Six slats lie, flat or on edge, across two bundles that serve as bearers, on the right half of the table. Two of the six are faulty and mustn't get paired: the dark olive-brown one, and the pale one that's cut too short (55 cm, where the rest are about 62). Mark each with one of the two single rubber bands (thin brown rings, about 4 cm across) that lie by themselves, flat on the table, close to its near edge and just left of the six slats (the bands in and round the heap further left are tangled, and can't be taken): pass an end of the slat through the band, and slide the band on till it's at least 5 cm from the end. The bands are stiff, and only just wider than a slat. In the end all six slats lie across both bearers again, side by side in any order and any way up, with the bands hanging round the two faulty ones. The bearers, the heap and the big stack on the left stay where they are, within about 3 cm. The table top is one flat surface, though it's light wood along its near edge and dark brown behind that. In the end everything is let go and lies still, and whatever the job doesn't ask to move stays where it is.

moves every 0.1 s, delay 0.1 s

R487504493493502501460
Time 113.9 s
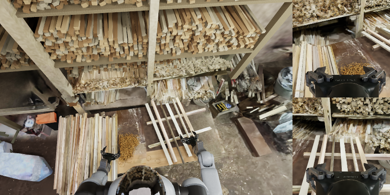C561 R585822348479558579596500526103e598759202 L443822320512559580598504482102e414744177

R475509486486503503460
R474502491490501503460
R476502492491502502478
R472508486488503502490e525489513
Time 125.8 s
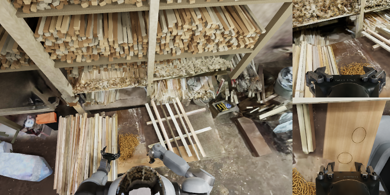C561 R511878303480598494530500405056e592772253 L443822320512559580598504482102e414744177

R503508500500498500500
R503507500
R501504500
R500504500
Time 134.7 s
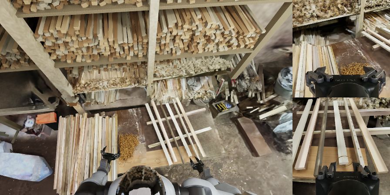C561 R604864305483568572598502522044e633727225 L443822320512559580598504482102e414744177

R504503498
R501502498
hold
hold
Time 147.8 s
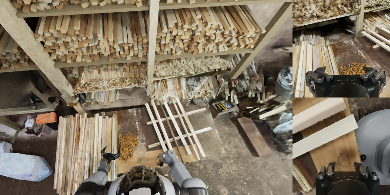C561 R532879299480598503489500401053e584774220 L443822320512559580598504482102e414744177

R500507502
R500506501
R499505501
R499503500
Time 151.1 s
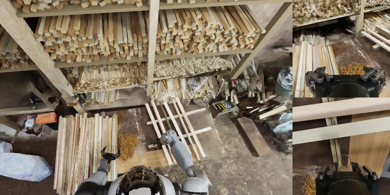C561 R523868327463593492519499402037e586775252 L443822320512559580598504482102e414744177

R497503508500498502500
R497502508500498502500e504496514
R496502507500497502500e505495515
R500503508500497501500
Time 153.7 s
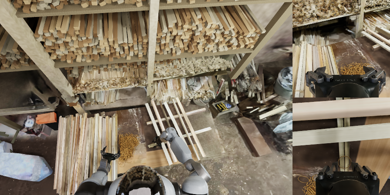C561 R521873332461591490524500403037e586773260 L443822320512559580598504482102e414744177

R506477498511491501500
R511482493514488500500
R512485492515487500500
R515487487514487499500
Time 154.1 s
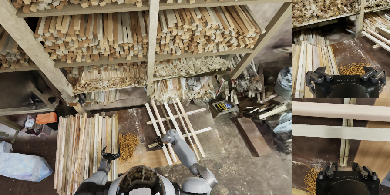C561 R524865331461592500536515408037e594771253 L443822320512559580598504482102e414744177

R517487486514488498500
R520488484514488498500
R521489483514487498500
R525491481514487496500
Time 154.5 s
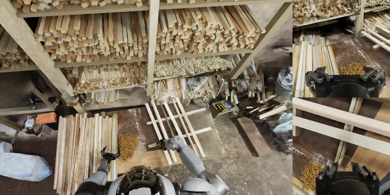C561 R532859326462591514554534423037e608763242 L443822320512559580598504482102e414744177

R526491479514487496500
R527492477514487496500
R529494477513488495500
R529495476513488494500
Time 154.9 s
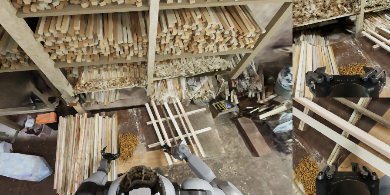C561 R543856319463589527568545442037e620751233 L443822320512559580598504482102e414744177

R530495476513488494500
R531497475513488494500
R532498475512489493500
R520500482506494495500
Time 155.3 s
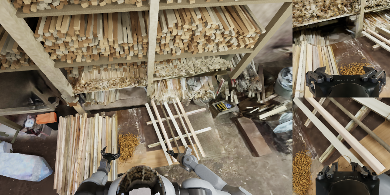C561 R555854311466586539580548464037e629737227 L443822320512559580598504482102e414744177

R519501483507493495500e508481491
R524499483512490494500
R533502475512490491500
R534503476512490490500
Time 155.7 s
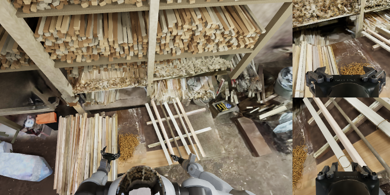C561 R564853305468582548587545482037e633728224 L443822320512559580598504482102e414744177

R530505476512489491500
R530506477512490490500
R530508477511491489500
R527508478511490489500
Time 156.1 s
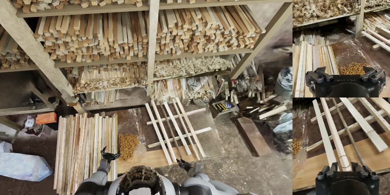C561 R575854298471576558594534503037e635721222 L443822320512559580598504482102e414744177

R526509481511491489500
R524509482511492489500
R515507488506495493500
R512508490506495492500
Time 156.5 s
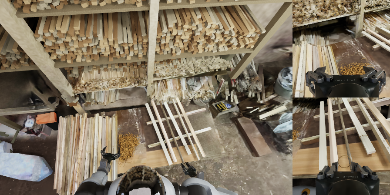C561 R583856292474571565596521517037e635721220 L443822320512559580598504482102e414744177

R512506494509494491500
R511508490506496493500e493510486
R509509493504498495500e492509486
R508508497504499496500
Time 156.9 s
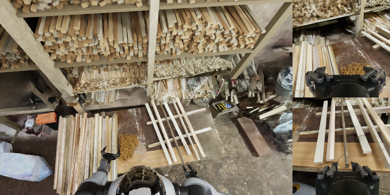C561 R586859290476567570596509525037e633724217 L443822320512559580598504482102e414744177

R507508497503499497500
R506507498502498497500
R505507498502498497500
R505507498503499497500e493508490
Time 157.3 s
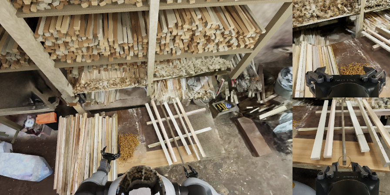C561 R588862289477565572596503528037e630728214 L443822320512559580598504482102e414744177

R504506498502499497500e492508489
R504503499
R503501500
hold
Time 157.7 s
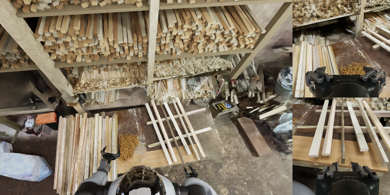C561 R589863288478564573596500529037e628730212 L443822320512559580598504482102e414744177

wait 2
R497507505
R494512509
R495509509
R498508506
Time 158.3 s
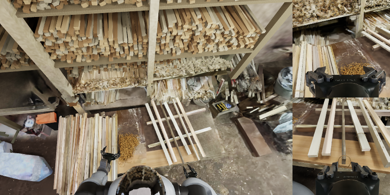C561 R587866291478564573596500529037e626733211 L443822320512559580598504482102e414744177

R498509505
R498507504e492509493
R499506503e492508493
R501505504
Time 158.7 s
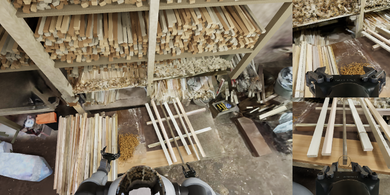C561 R586869292478564573596500529037e624736210 L443822320512559580598504482102e414744177

R501504505
R499501507
R499500508
R498499509
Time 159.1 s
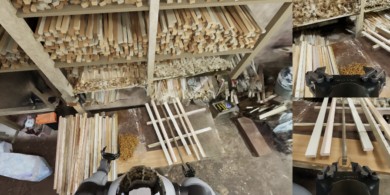C561 R586870293478565573596500529037e623738210 L443822320512559580598504482102e414744177

R498498507
R498498504e497502496
R499499502e497502496
hold
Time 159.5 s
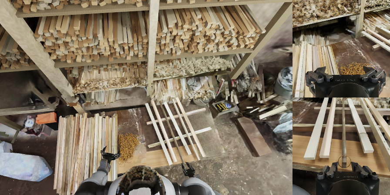C561 R586870295478564573596500529037e623739210 L443822320512559580598504482102e414744177

hold
hold
R497500509
R494500518
R492498525
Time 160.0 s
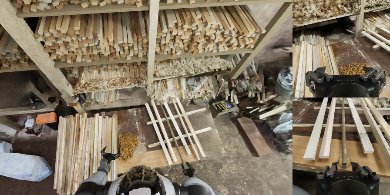C561 R585871298478565573596500529037e622740210 L443822320512559580598504482102e414744177

R492498523
R494499520
R495499515
R497499513
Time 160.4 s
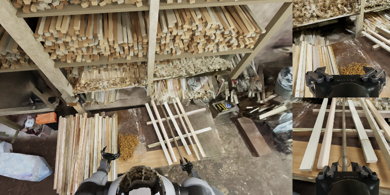C561 R583870306478564573596500529037e621742212 L443822320512559580598504482102e414744177

R497500510
R497500510
R497501508
R498501508
